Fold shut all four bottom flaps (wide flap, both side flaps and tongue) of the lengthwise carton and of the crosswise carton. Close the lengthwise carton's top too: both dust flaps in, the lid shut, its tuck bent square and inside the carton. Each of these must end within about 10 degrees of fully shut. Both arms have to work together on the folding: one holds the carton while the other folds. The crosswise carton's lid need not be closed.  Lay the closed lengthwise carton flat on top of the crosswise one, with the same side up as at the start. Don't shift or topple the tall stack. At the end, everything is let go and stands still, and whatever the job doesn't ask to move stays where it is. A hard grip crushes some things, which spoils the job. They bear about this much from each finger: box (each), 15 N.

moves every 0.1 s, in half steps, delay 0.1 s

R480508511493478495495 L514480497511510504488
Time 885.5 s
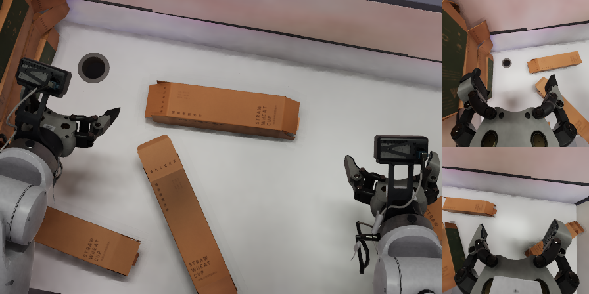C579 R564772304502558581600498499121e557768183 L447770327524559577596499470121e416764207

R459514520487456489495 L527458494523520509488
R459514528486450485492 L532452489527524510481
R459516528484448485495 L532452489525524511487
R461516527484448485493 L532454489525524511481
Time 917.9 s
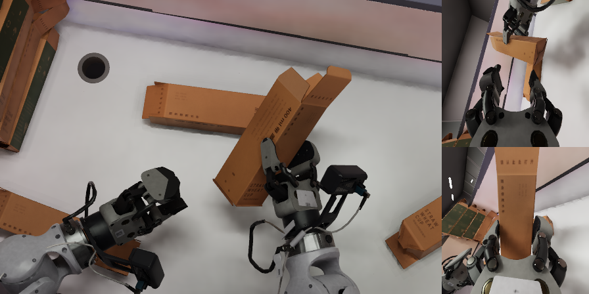C579 R524771308472502596582553523067e559765171 L488771288589512545509590458073e376744206

R512498489537470436500 L508480508499508506519
R512500491537470436500 L505490505501504504508
R510498491539468436500 L501494504
R513500495539468436500
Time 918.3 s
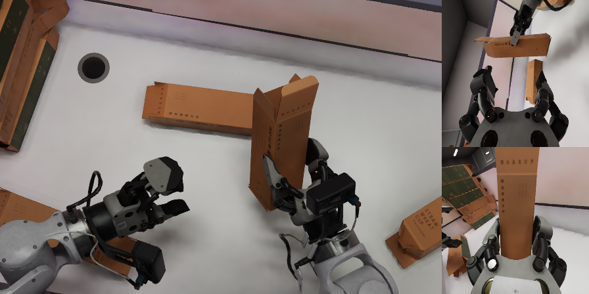C579 R525770305449494586586502551067e576761176 L489769289590513542506590458086e376744209

R513500495539468436500
R514500497539470436500
R514500499539470438500e555470543
R512502499539468438500
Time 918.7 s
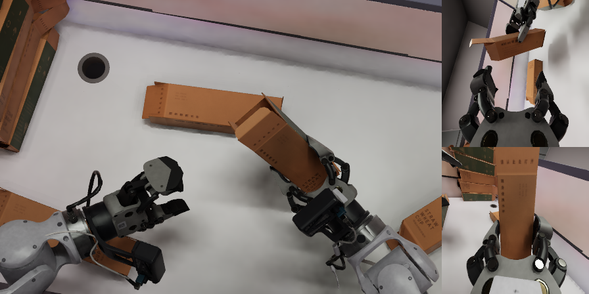C579 R526771303431499573566456561067e587756183 L489769289590513542506590458086e376744209

R515500501539468438500
R515500501539468438500
R515500501539470438500
R513498501533474447500
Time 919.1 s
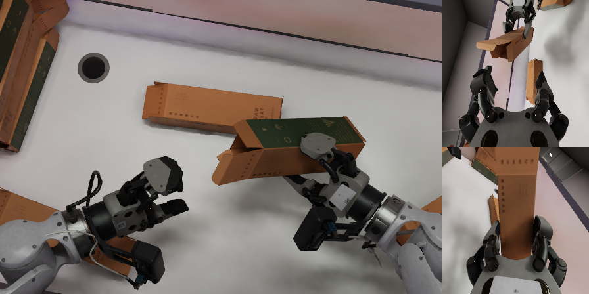C579 R528773302419515557523419554067e596749191 L489769289590513542506590458086e376743209

R511496502529476456500
R509496502523482468500
R507496503517488476500
R504498499508494488500
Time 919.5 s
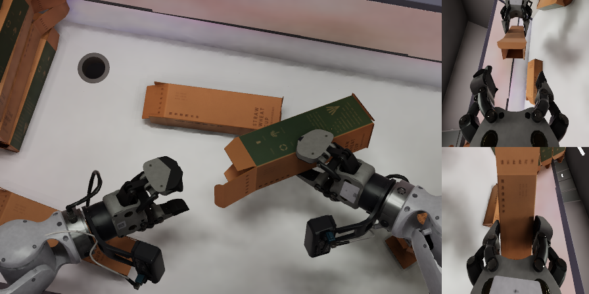C579 R530773302417528549493409540067e601744196 L489769289590513542506590458086e376743209

R500494500
hold
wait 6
L534504513
L567508526
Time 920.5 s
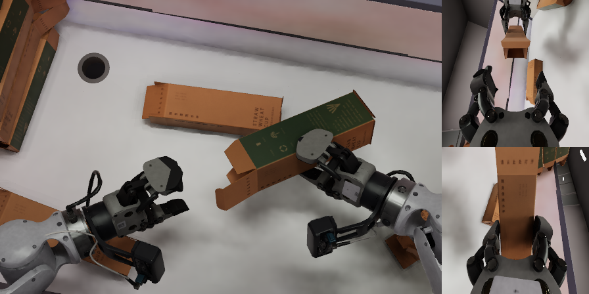C579 R529773302417528549493408540067e601743197 L491770290590514542505590458086e378746211

L577502532
L571502531
L552504523500500498495
L538502516500500498495
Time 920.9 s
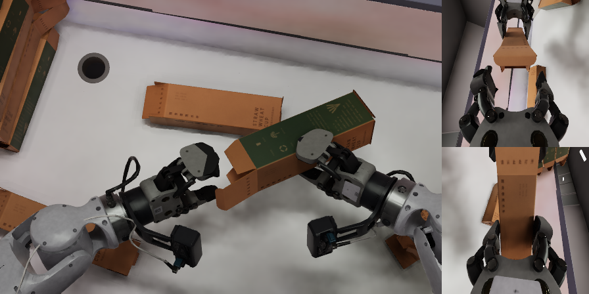C579 R529773302417528549493408540067e601743197 L505771296590513542506590458083e388753217

L521502510500500500472
L513500505500500500475
L509502504498500500463
L511502504498500500475
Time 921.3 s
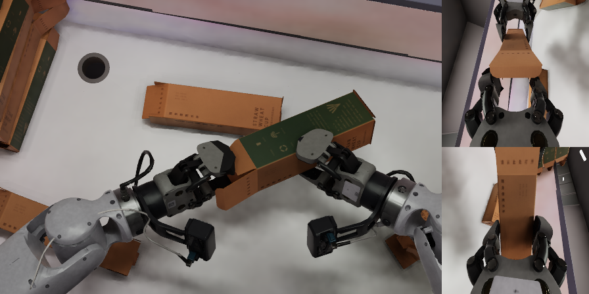C579 R530773302417528549493408540067e601743197 L507772297590514542506590458049e391755219

L512500506500500500476
L513500505500500500487
L511502504500500500492
L511502502
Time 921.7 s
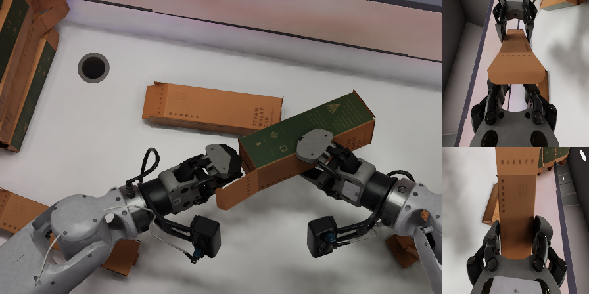C579 R530773302417528549493408540067e601743197 L509772298590514542506590458024e391755219

L483496489500500500486
L456490479500500498487
L438492471500500500482
L435492468498498500488
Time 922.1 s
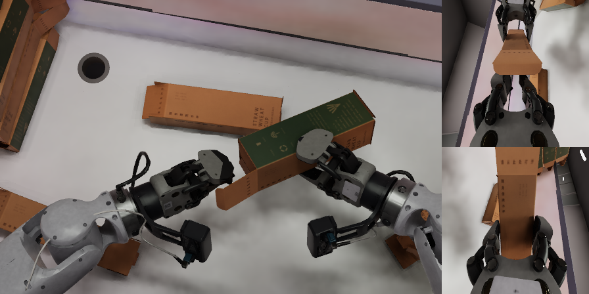C579 R530773302417528549493408540067e601743197 L501770294590513542506590458002e385751215

L446488459
L458486452
L488482449
L513478450
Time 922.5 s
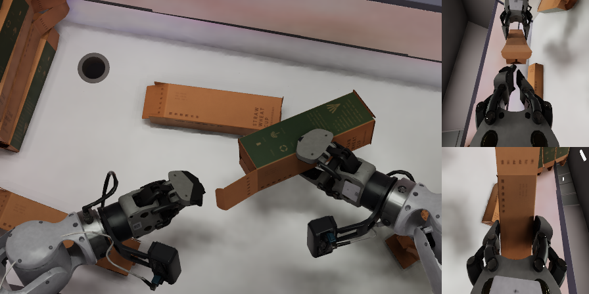C579 R530773302417528549493408540067e601743197 L494767287590513542507590458000e379747210

L528486471
L531498493
L525500509
L518500508
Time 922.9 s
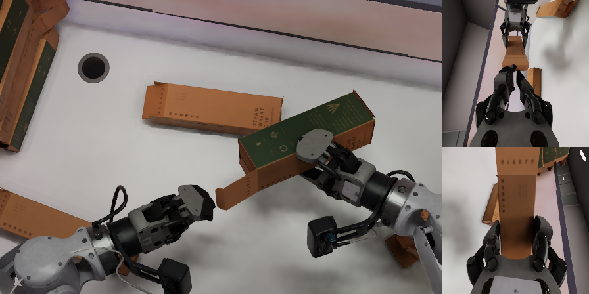C579 R530773302417528549493408540067e601743197 L500766284590513542506590457000e380748209

L514502507
L513502505
L509500502
L504500501
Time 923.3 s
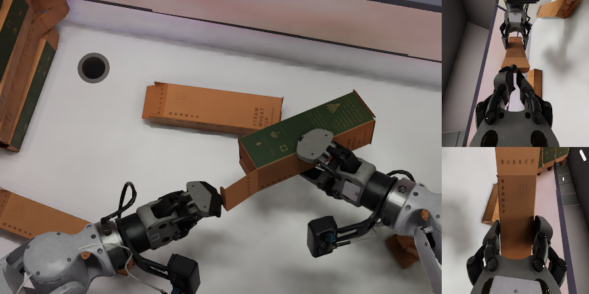C579 R530773302417528549493408539067e601743197 L502766285590514542506590457000e382749210

hold
hold
L496492484
L489484470500500502500
L506478455
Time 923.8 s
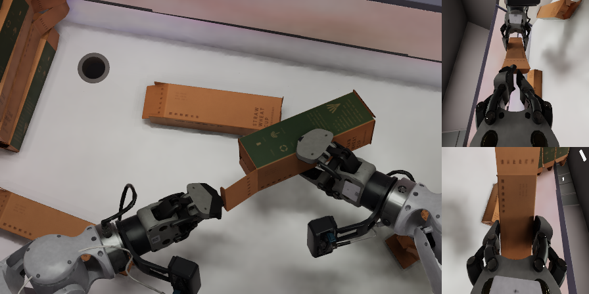C579 R530773302417528549493408539067e601743197 L501765282590514542506590458000e382749209

L530474450
L551482470
L561494496
L537506527
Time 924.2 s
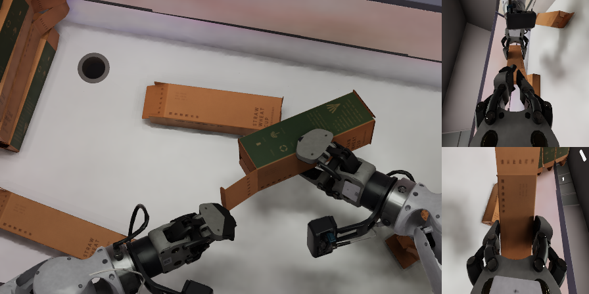C579 R530773302417528549493408539067e601743197 L509762276589515542505590458000e384750208

L512514542
L492524555
L485526559
L483526559
